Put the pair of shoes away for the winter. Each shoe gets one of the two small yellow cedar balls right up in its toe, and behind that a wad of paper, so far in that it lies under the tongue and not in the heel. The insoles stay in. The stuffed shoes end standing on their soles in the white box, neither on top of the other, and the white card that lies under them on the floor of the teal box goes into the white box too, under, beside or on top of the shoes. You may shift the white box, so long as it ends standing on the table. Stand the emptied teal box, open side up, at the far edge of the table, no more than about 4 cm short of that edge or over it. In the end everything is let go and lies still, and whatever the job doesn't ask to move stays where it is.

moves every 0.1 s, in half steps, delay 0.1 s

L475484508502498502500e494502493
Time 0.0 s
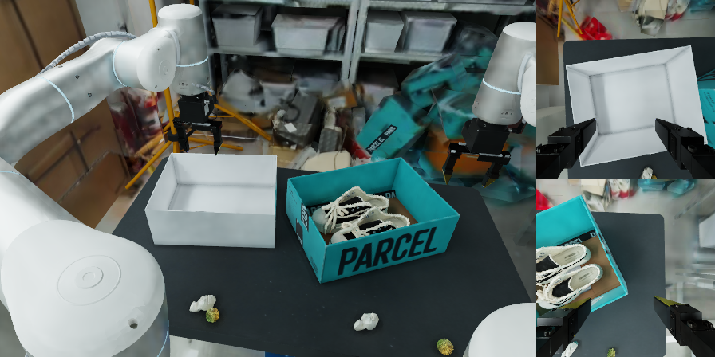C540 R629650422500600500598500482084e649575299 L452649459502600501598498479085e381576354

L408444526505490503500e480504476
L316390540509476504500e461510453
L227346533511462502500e446514430
L309388517508472498500e460508449
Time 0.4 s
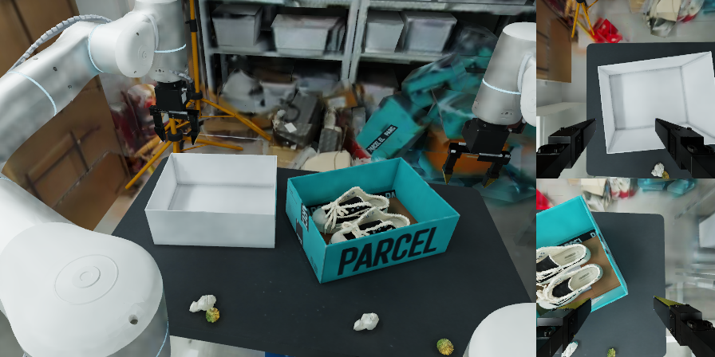C540 R629650422500600500598500482084e649575299 L422635463496600502599504489085e376578349

L288386487507466494500e460510441
L242388436499462496500e456516430
L299408452504466491500e464510440
L311420431504466489500e466510440
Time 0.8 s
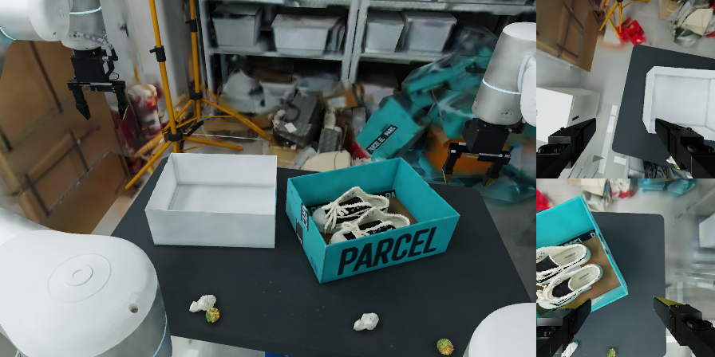C540 R629650422500600500598500482084e649575299 L385618457497600502600503509085e370580339

L335442409496472491500e474512448
L358446423501472487500e477508452
L426470461502484491500e488504472
L484492491
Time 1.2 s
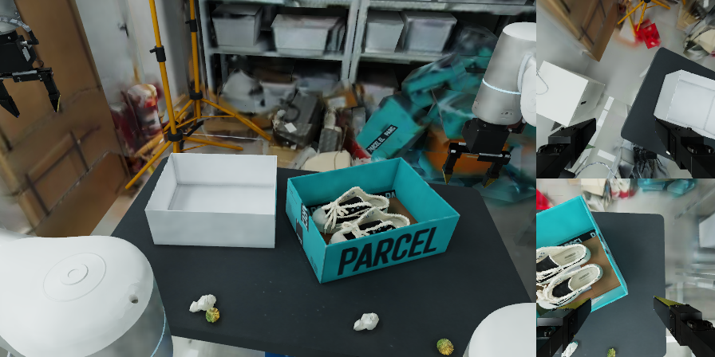C540 R629650422500600500598500482084e649575299 L355608442503600501596497527085e365581329

L505498503
hold
hold
hold
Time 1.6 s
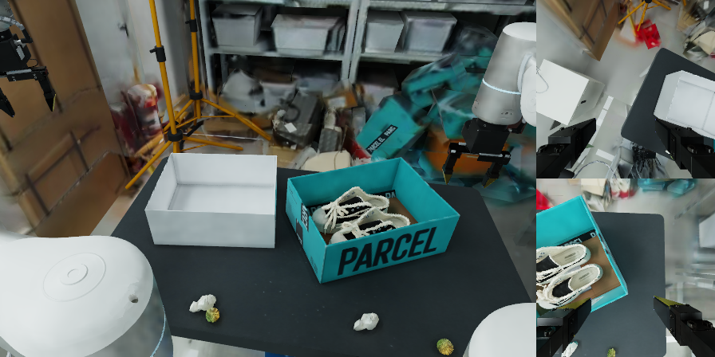C540 R629650422500600500598500482084e650575299 L355607442503600501596497527085e364581329

R507506494500498500500e502500491
R525526476503492497500e509504467
R551556444505486497500e517508429
R569590405505480495500e523512391
R574618369505474497500e521518360
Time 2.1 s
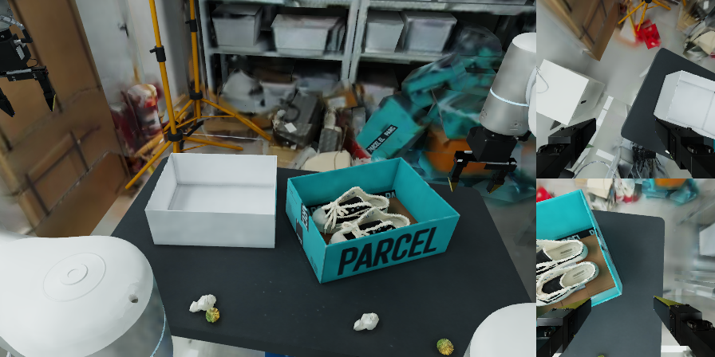C540 R636658416502600506600498493084e652577286 L355607442503600501596497527085e364581329

R556638336506468499500e513522335
R529648307507466503500e499524318
R487648290508464507500e482526307
R443638285511466512500e463528305
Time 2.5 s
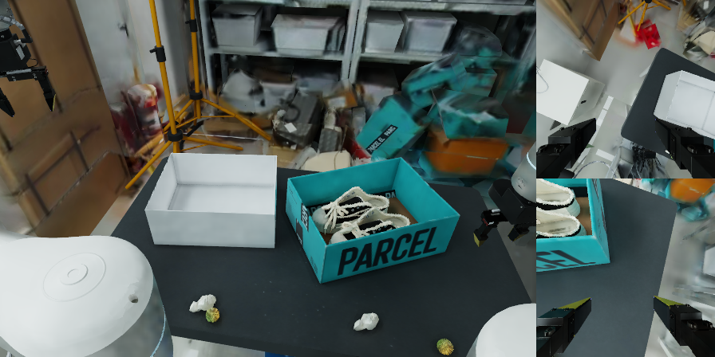C540 R644682386500599516598496520084e651581256 L355607442503600501596497527085e364581329

R400616295516468515500e446528311
R371588313518472518500e430526323
R353556342521476520500e422524341
R354526376524482517500e419520364
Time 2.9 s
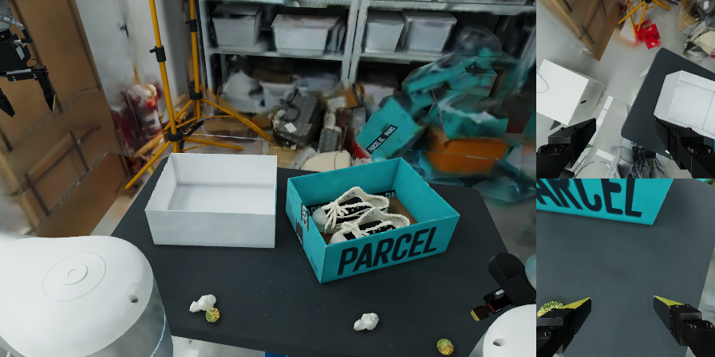C540 R628697357489595528592499540084e643585227 L355607442503600501596497527085e364581329

R368504410524490515500e425514392
R393494440517494513500e440510421
R431494464510498508500e461506453
R468496485e481502480
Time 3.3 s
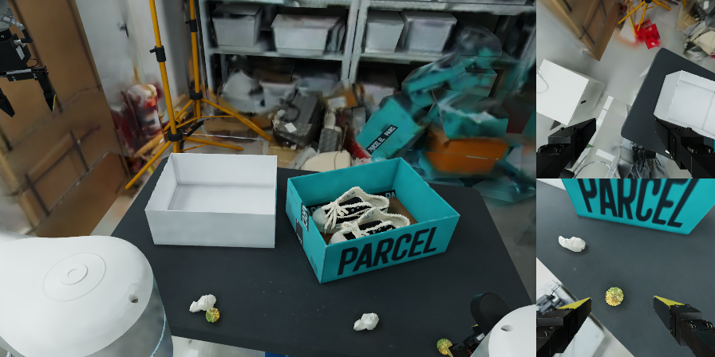C540 R605698341478589541588499547084e630588207 L355607442503600501596497527085e364581329

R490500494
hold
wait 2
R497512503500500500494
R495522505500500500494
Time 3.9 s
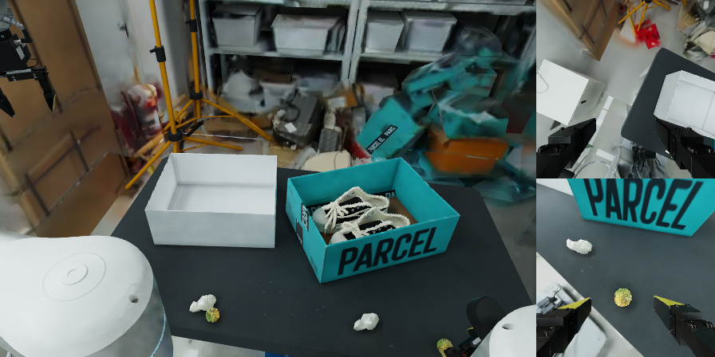C540 R604698341478588542588500547082e630588207 L355607442503600501596497527085e364581329

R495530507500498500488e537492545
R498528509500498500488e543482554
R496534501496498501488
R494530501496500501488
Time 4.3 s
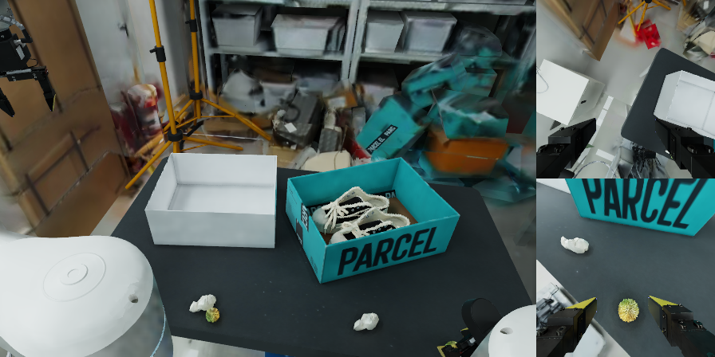C540 R603702343478588542588499547068e634588212 L355607442503600501596497527085e364581329

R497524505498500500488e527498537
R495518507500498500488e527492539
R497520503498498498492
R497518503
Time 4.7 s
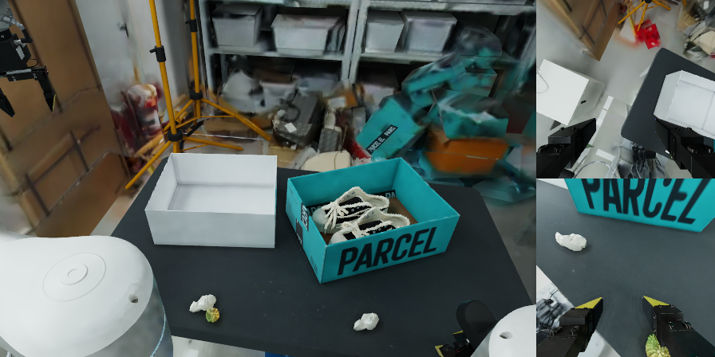C540 R602706344478588542588500547050e638588218 L355607442503600501596497527085e364581329

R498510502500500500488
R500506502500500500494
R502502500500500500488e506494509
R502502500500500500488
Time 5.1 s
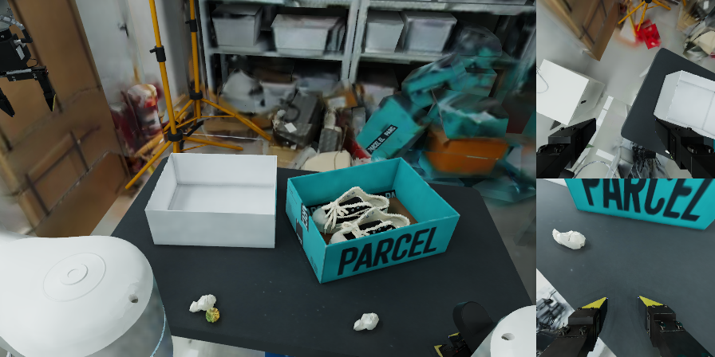C540 R602707344478588542588500547039e640589220 L355607442503600501596497527085e364581329

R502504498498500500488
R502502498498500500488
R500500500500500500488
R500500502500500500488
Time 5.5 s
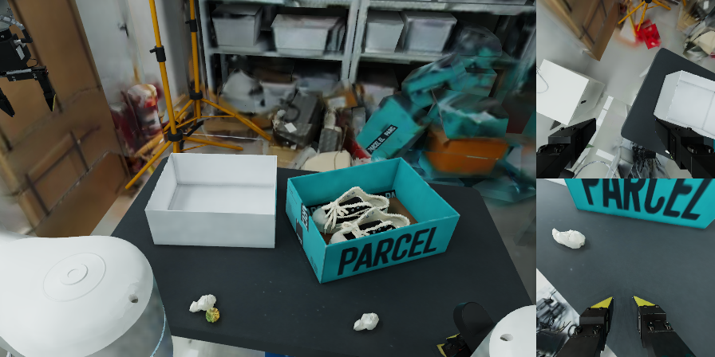C540 R602707344478588541588500547022e640588220 L355607442503600501596497527085e364581329

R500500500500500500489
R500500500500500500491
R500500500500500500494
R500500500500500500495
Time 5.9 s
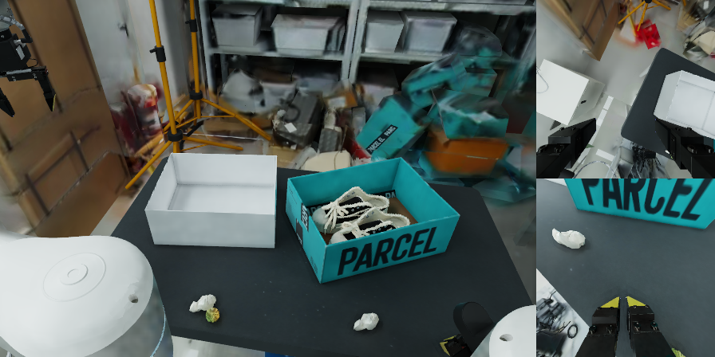C540 R602707344478588541588500547002e640588221 L355607442503600501596497527085e364581329

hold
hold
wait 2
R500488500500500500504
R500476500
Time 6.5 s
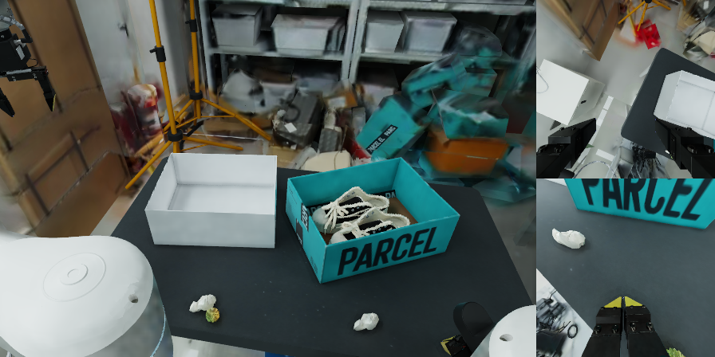C540 R602707344478588541588500547000e640587220 L355607442503600501596497527085e364581329

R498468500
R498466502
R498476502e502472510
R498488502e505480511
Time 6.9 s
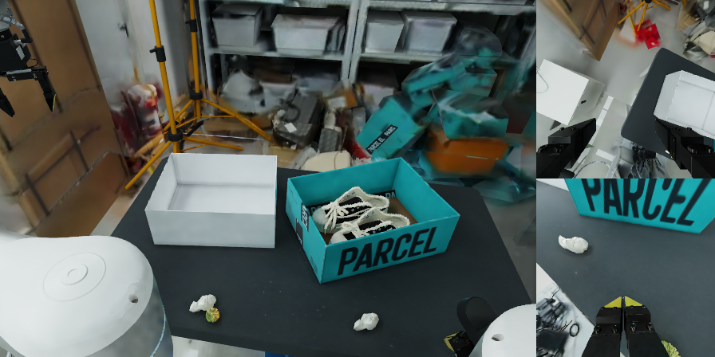C540 R603701344478588542588500547000e639583220 L355607442503600501596497527085e364581329

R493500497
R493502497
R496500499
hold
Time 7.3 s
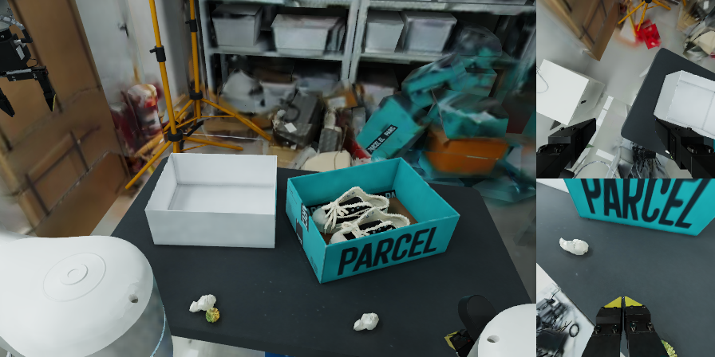C540 R602701344478588541588500547000e639581221 L355607442503600501596497527085e364581329

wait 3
R511498494500500500540
R520496489500500500540
R530496485500502500540
R529496483500502500530e490478492
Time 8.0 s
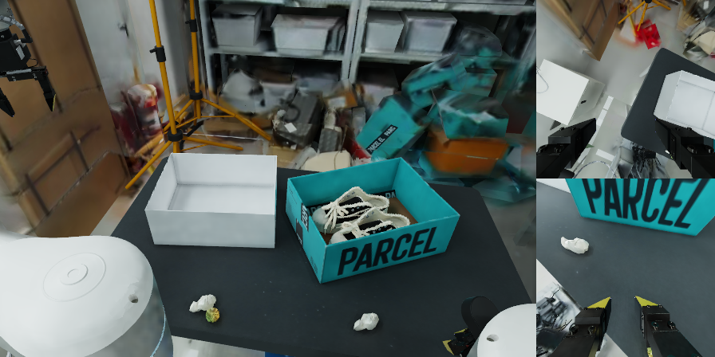C540 R605701343477588542588500548044e638580219 L355607442503600501596497527085e364581329

R531496483498502500517e493474495
R529500481498500500506
R527498484
R529498483e490480494
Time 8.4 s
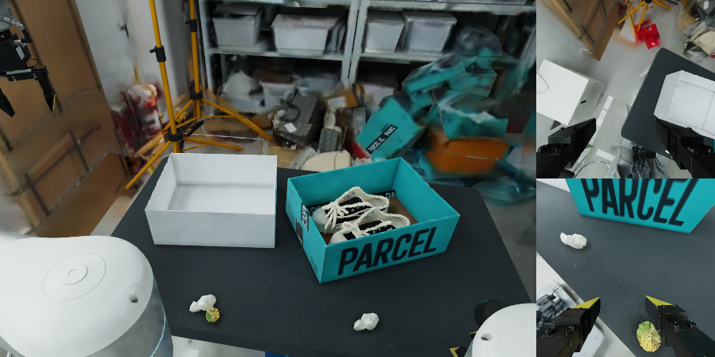C540 R610700340477588541587500549060e636577217 L355607442503600501596497527085e364581329

R530496485e494474501
R525500484
R522500487
R524498489
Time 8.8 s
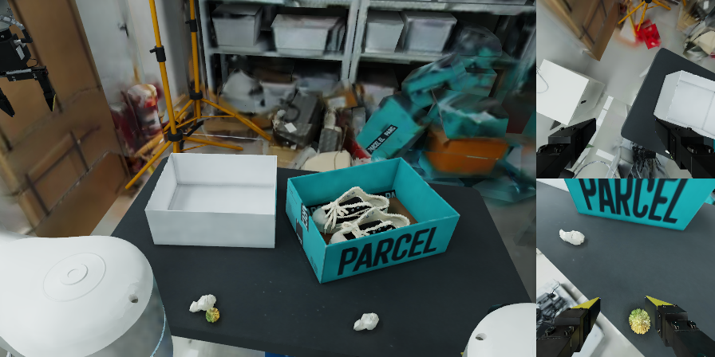C540 R614699338477588541587500549060e635574216 L355607442503600501596497527085e364581329

R524496489e497478505
R523496491e500474510
R514500489
R508500492
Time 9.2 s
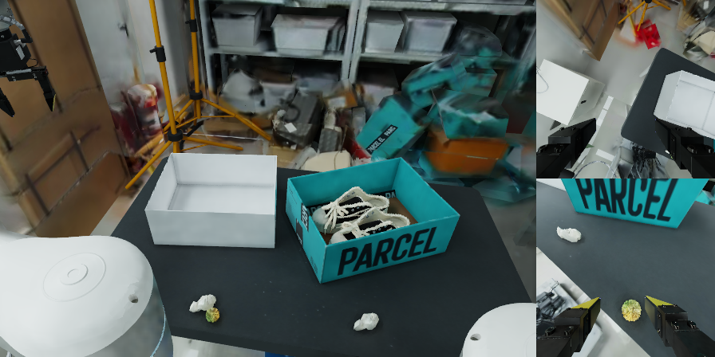C540 R618699336477588542588500548060e634572216 L355607442503600501596497527085e364581329

R513498493
R513498495e502484510
R513496495e503480514
R507500492
